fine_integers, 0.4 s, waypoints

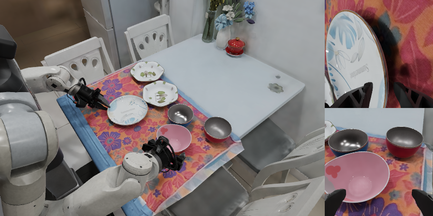R 356 -297 148, 78 24 -58, 30 -95 0, 82. L 317 142 45, 50 -50 -71, -50 50 -70, 26. Camera 66 -593 832, 43 52 -74, 77 -64 0
35593,-29750,14808,-26426,-4007,-13691,8240,31665,14195,4494,-10152,24631,-10148,2553

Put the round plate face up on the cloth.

35593,-29750,14808,-26426,-4007,-13691,8240,32477,13574,3450,-10193,24600,-10140,2539
